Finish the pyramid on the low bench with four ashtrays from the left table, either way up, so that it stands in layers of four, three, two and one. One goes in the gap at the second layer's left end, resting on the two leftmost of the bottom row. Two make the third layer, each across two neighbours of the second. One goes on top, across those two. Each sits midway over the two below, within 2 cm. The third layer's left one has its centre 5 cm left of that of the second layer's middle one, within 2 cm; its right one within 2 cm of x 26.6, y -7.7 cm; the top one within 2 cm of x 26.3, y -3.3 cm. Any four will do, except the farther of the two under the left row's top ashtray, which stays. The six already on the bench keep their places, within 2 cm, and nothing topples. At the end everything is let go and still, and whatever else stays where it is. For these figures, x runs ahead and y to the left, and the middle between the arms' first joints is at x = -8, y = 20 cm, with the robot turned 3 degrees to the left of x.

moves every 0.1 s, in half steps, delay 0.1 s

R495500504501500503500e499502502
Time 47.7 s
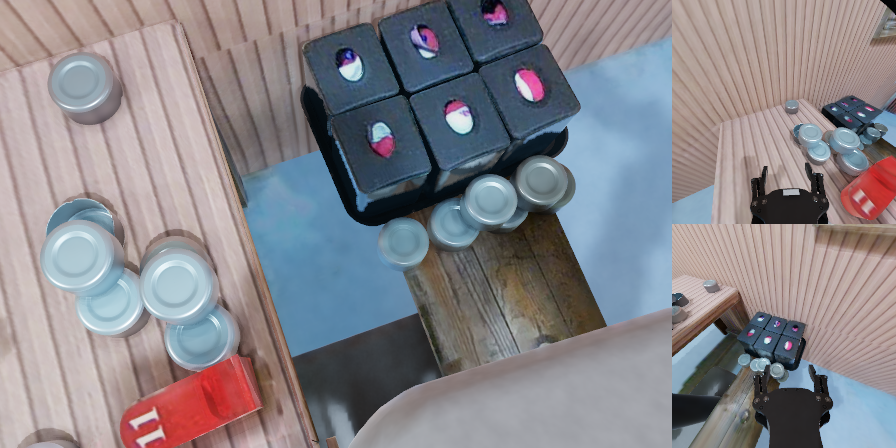C578 R605673318445558560574501567071e616648203 L405671249501557582600503497070e472646151

R482500512502502508500e498504503
R461500524503504517500e494508508
R440500534503504524500e491514513
R421502541502506533500e489518516
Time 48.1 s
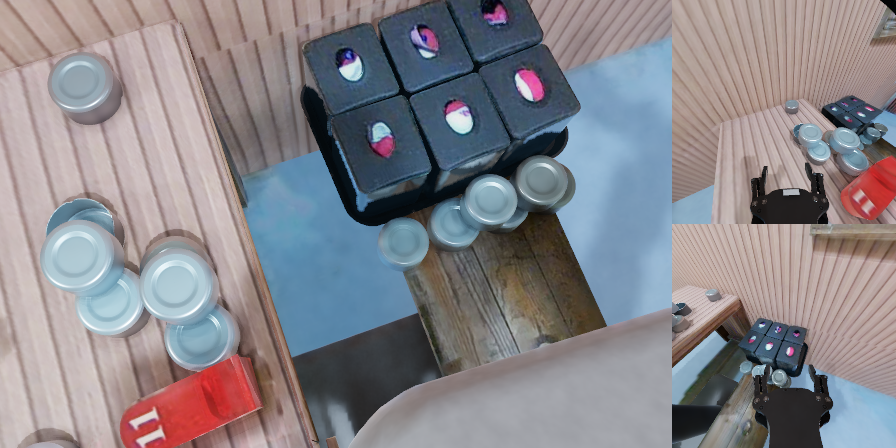C578 R600673322442552562575505566071e616649204 L405671249501557582600503497070e472646151

R406502545499506540500e486520520
R393506546494506544500e485524526
R382508545490508546500e482526529
R369512539484506548500e480526530
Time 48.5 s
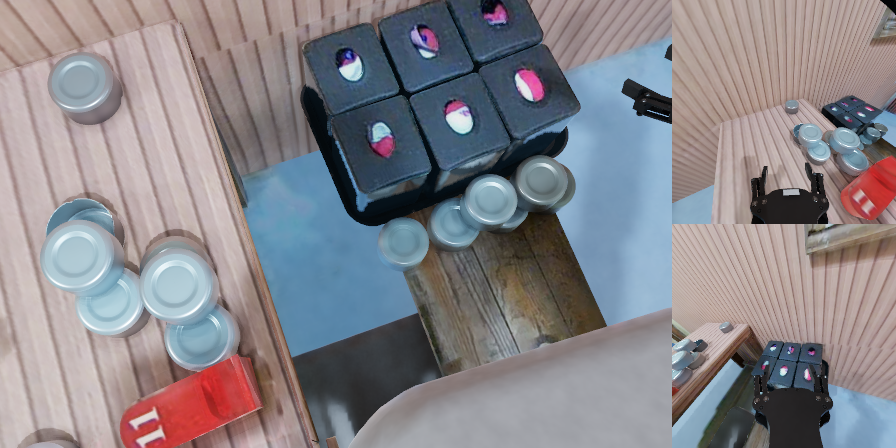C578 R581673331433535565574528561071e613653208 L405671249501557582600503497070e472646151

R357520528476504546500e477526533
R345524517468502546500e476526535
R330528500463496543500e475526536
R322534480460490538500e474524538
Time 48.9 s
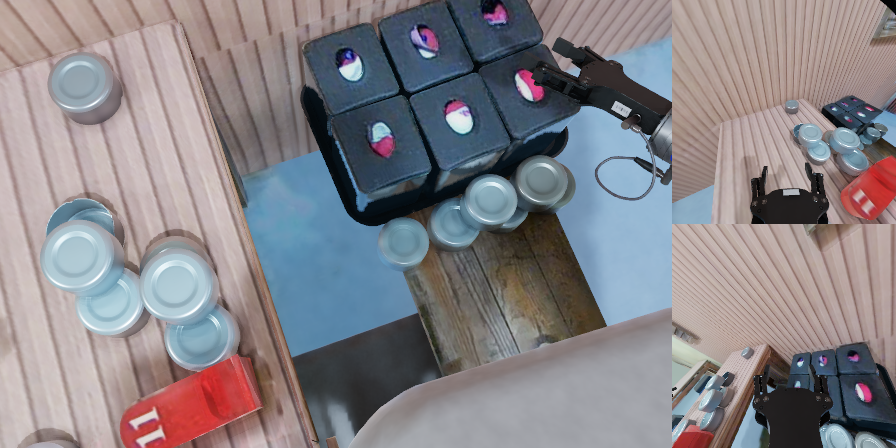C578 R552677336426524563562562549071e609658215 L405671249501557582600503497070e472646151

R317536459457486531500e474522538
R315538434453480523500e474520538
R316534411453474519500e474518538
R326528393455470513500e475516536
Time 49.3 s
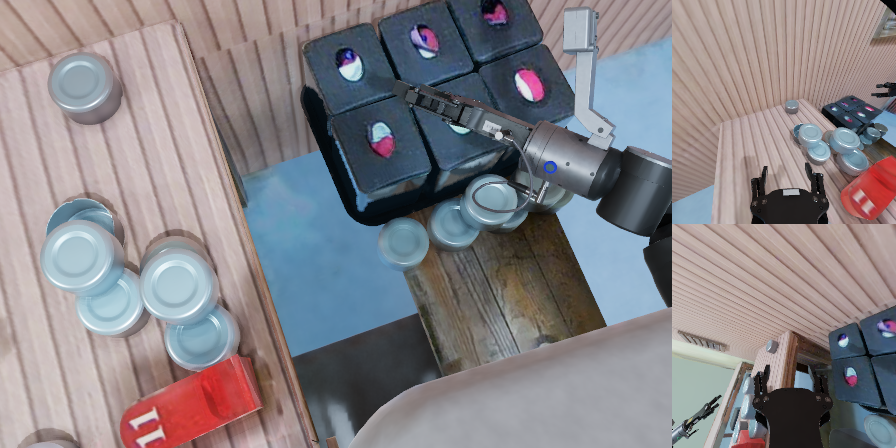C578 R521685329417526550545584532071e605662221 L405671249501557582600503497070e472646151

R342526377459466506500e475514536
R362520369464464502500e479512534
R384518365467464499500e481510531
R407514371473466496500e482508526
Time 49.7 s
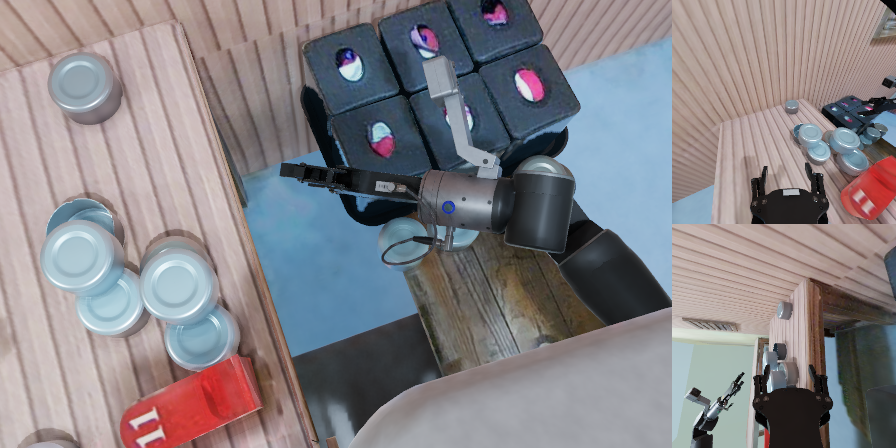C578 R487691302407533517535593511071e600665228 L405671249501557582600503497070e472646151

R427510384479470495500e484506523
R447508403485474494500e486506520
R465504427491480496500e490504515
R481502458494488498500e494502508
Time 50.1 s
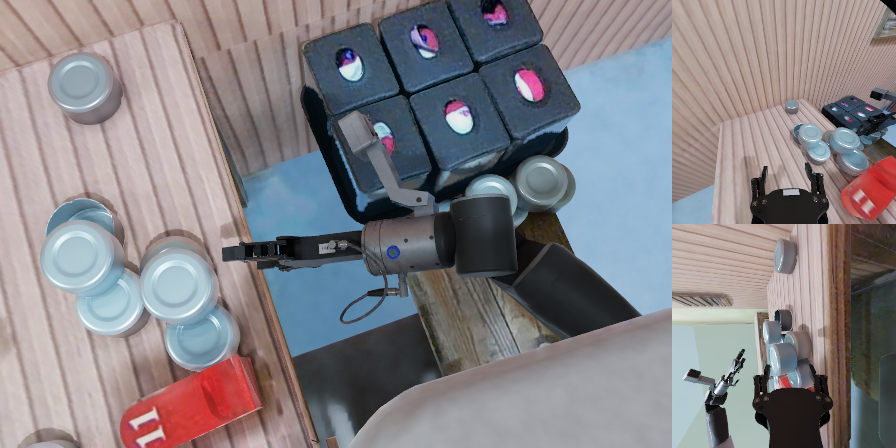C578 R474694280407537494537593504071e597666232 L405671249501557582600503497070e472646151

R491500482e498500503
R498500496
hold
hold
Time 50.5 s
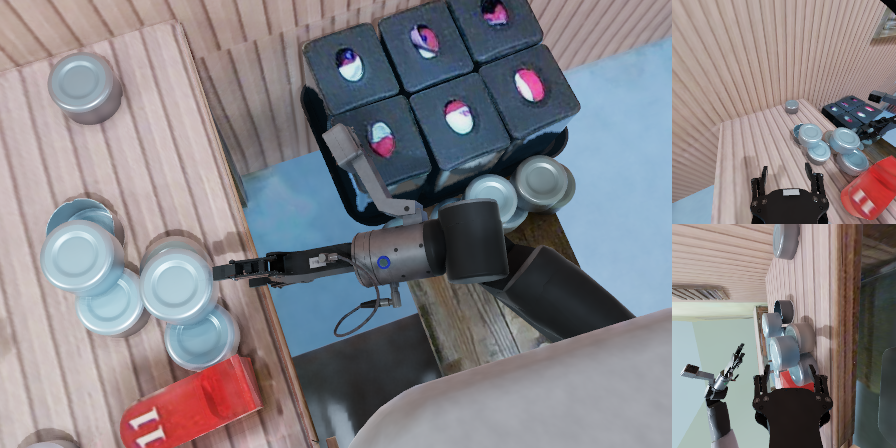C578 R473694276408538490537593504071e597666233 L405671249501557582600503497070e472646151

hold
R488506497
R479514495
R475516495
R478514497
R475508497
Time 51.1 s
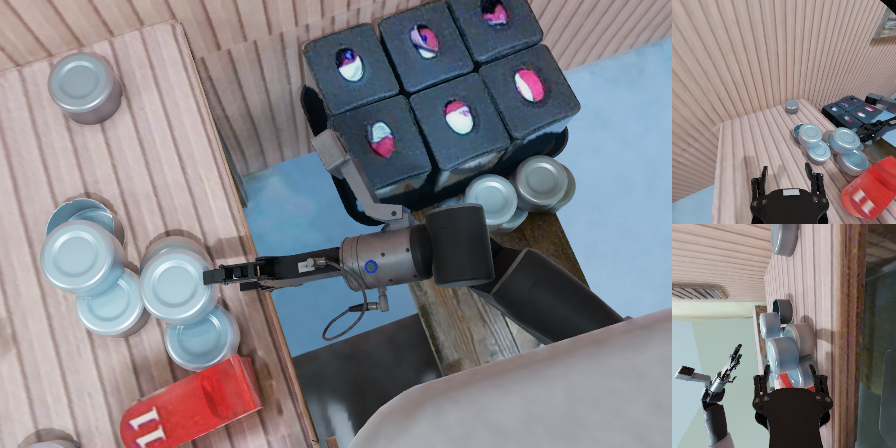C578 R470696275408538490537593504071e595667234 L405671249501557582600503497070e472646151

R471504497
R478500497
R482500498e499502516
R483500500e499500519
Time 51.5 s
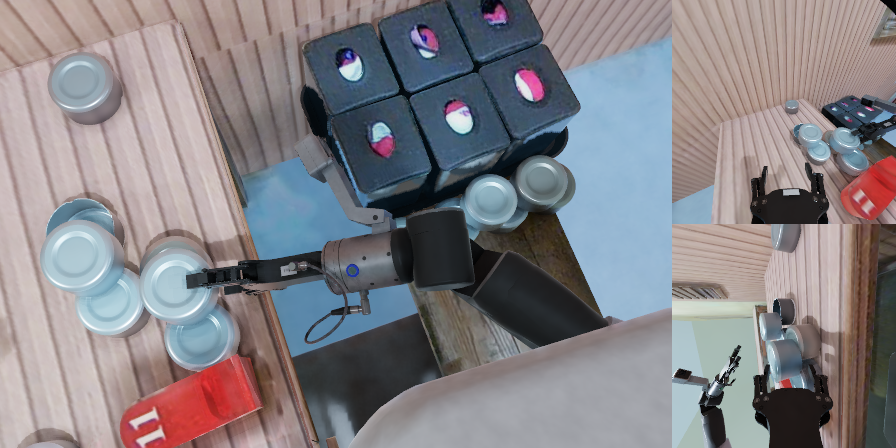C578 R465697274408537490537593503071e591668235 L405671249501557582600503497070e472646151

R488502499
R493502500
R497500501500500500460
R499500502500500500460
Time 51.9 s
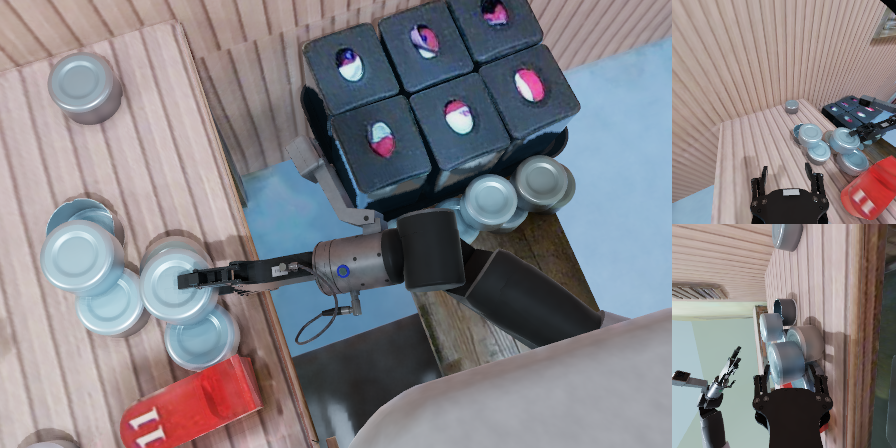C578 R463697274408537490537593504065e591668237 L405671249501557582600503497070e472646151

R499500502500500500460
R500502500501500498460
R500502500501500498460
R500502500500500500460
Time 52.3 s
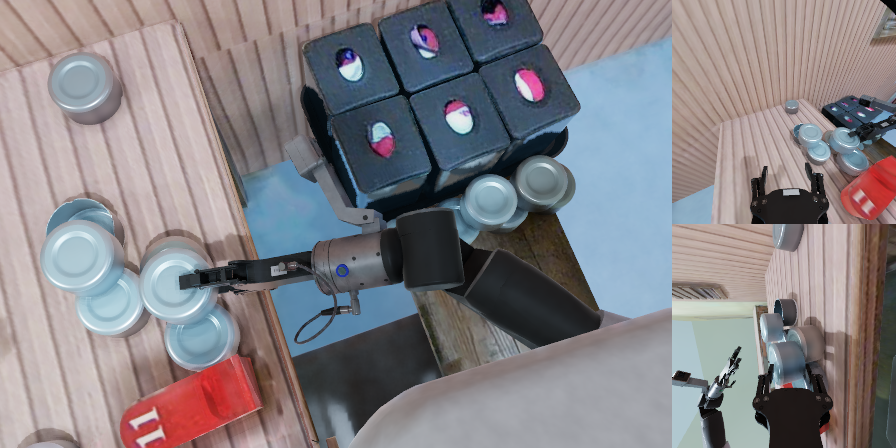C578 R462697274408537490537593504057e591668237 L405671249501557582600503497070e472646151

R502492501
R503484499
R535460505
R568440508e561488493
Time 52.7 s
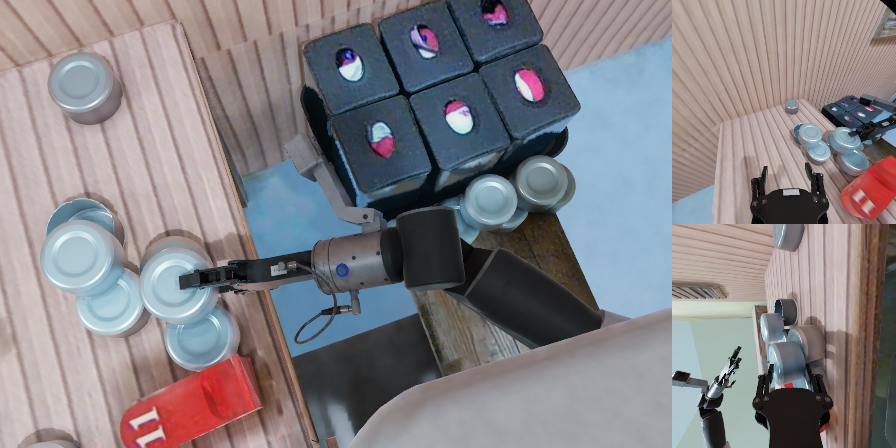C578 R464695274408538489538593504057e592667237 L405671249501557582600503497070e472646151

R587434514e576482492
R593436510
R556462507
R521488502
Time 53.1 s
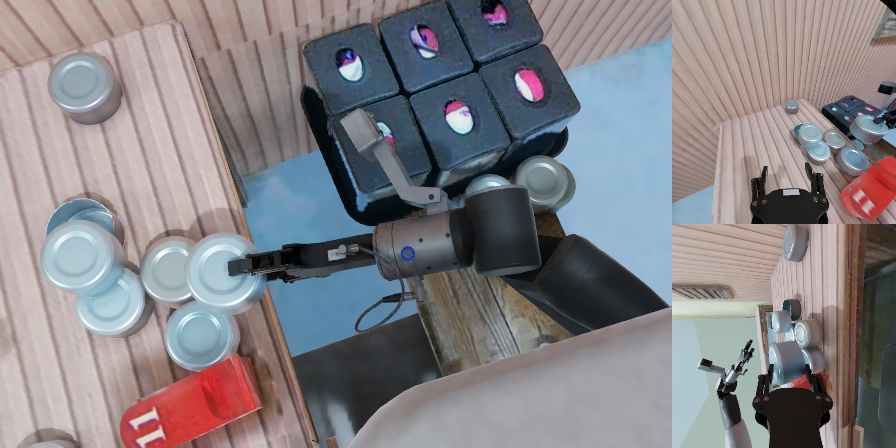C578 R478684276408537489537593503057e603665235 L405671249501557582600503497070e472646151

R502498497
R501496498
R501496498
R501496498
hold
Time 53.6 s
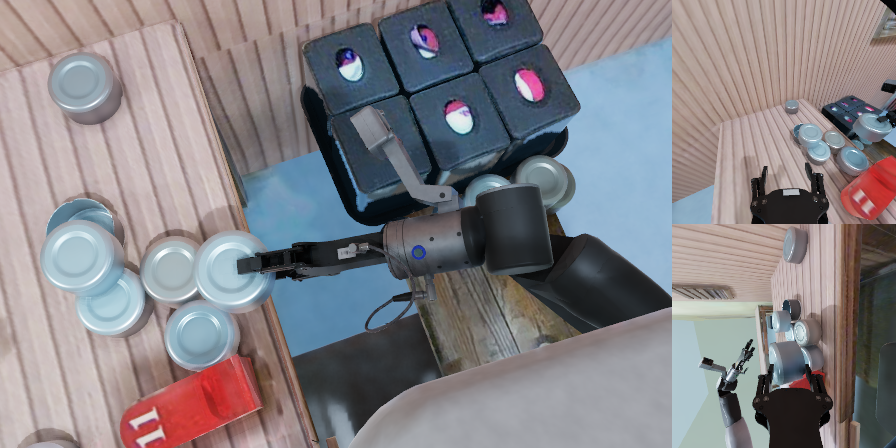C578 R480683276408538490537593504057e605664235 L405671249501557582600503497070e472646151

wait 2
R498502506499504502490e499500494
R496510519492514504490e499500484
R499526540482528509490e496498471
R506548558475542512490e494496455
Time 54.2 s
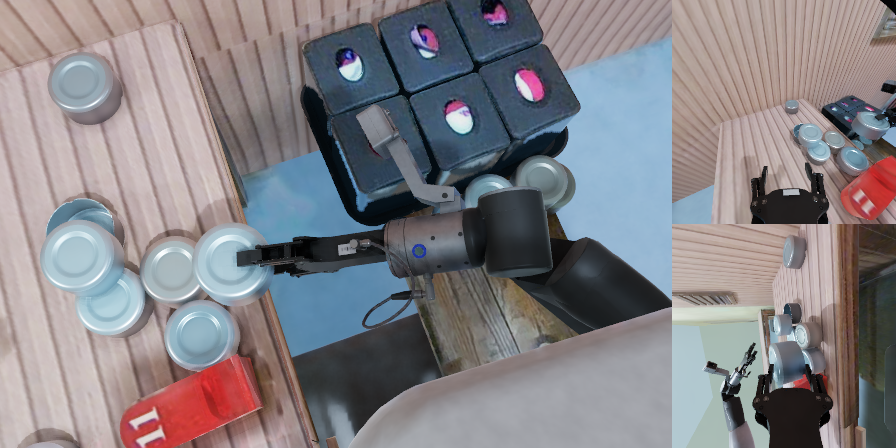C578 R480683279406534495534594498057e605664232 L405671249501557582600503497070e472646151

R522574574472554512490e492494441
R544596577473562511490e490490433
R574620575477570506490e490486426
R606636561483574500490e488480422
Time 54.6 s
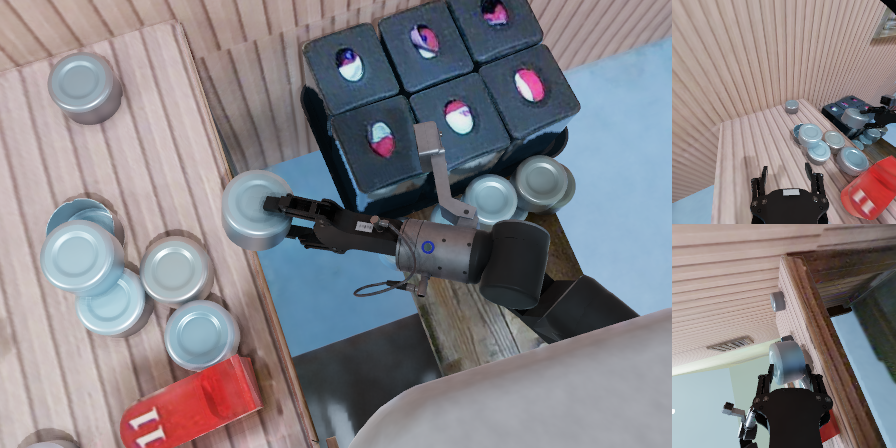C578 R484694294406527522521594474057e603663223 L405671249501557582600503497070e472646151

R635646537488572492490e487476420
R656646505493568485490e487472423
R664632477499560480490e487468428
R659614449503550475490e486468435
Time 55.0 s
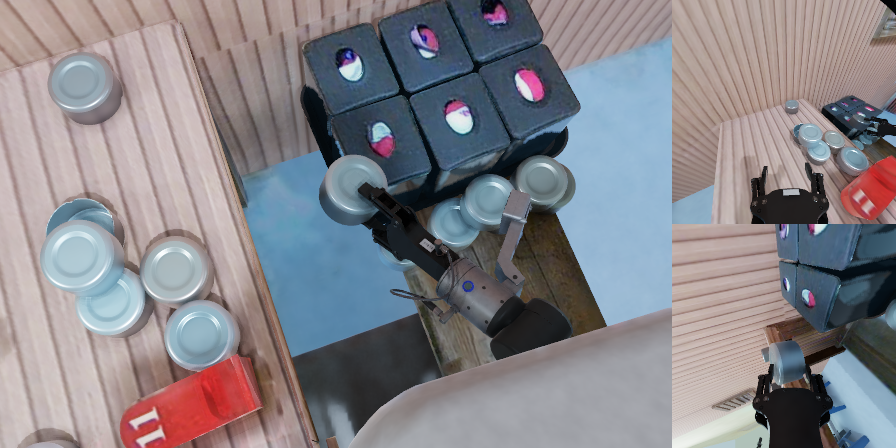C578 R514722304434531568505593463056e601658207 L405671249501557582600503497070e472646151

R645590434505542472490e486468442
R619566429505530475490e488472453
R586544438504520481490e492478466
R552526460502512487490e495486479
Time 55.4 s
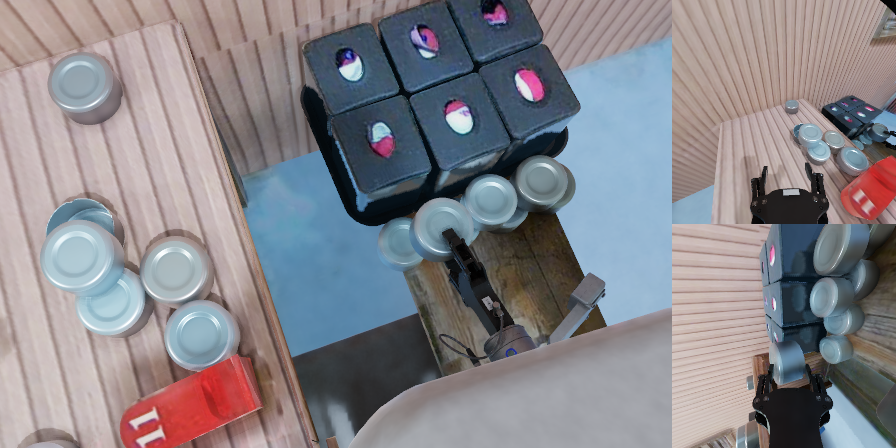C578 R541738293461536585511593465056e599652197 L405671249501557582600503497070e472646151

R520510482499504494490e497494491
R503504495
hold
hold
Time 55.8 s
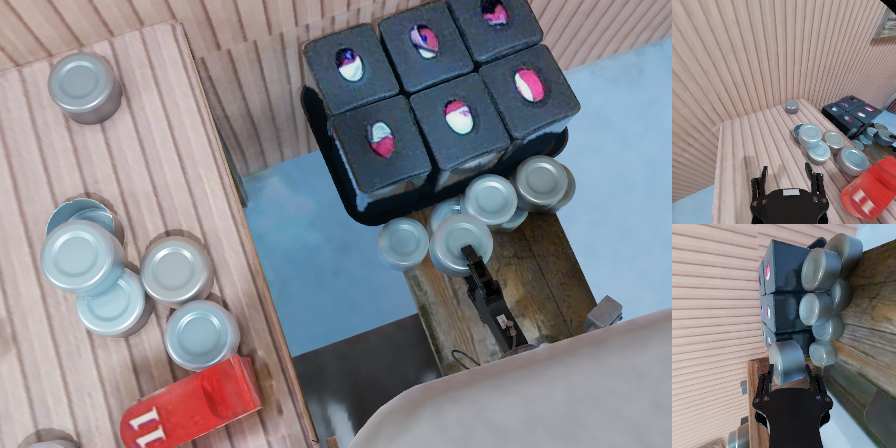C578 R546740290465538586514593465056e598651195 L405671249501557582600503497070e472646151

hold
R495510504
R493522510
R493526517
R494524520e507524539
R493524517e511524541
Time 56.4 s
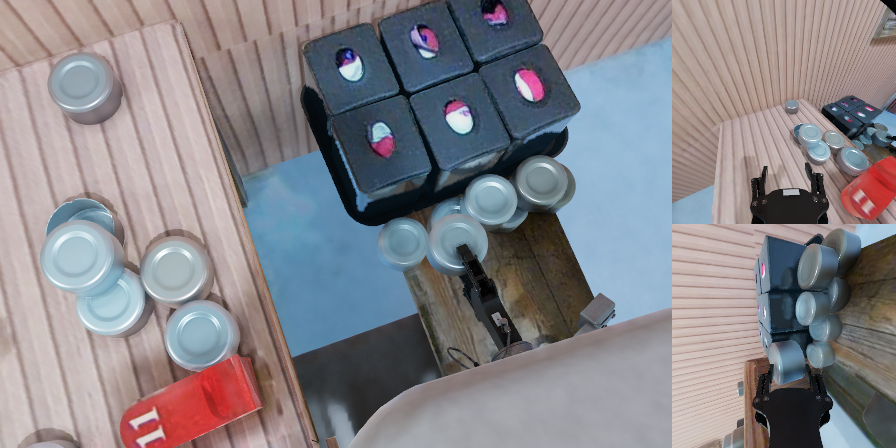C578 R545744291466538586513592464056e597653197 L405671249501557582600503497070e472646151

R487524515
R490516510
R492516512
R491522513502502501490e497518532
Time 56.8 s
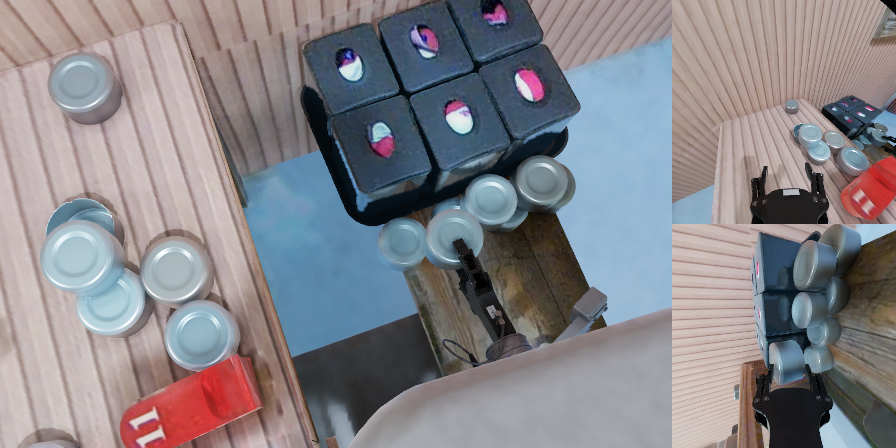C578 R544748294466538586514592465056e598657203 L405671249501557582600503497070e472646151

R489526516e497522539
R486524517
R490524518
R491526516
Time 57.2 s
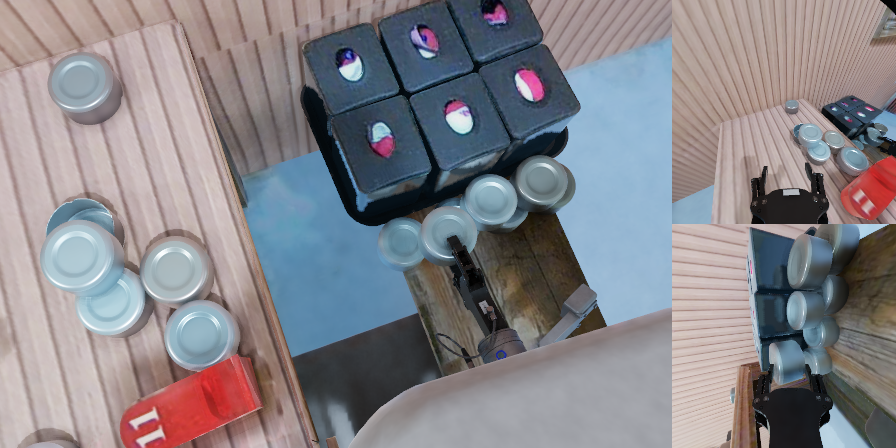C578 R543753296466537586513593465056e596660209 L405671249501557582600503497070e472646151

R492516512
R494516513
R493522514e493514534
R493526517e489516541
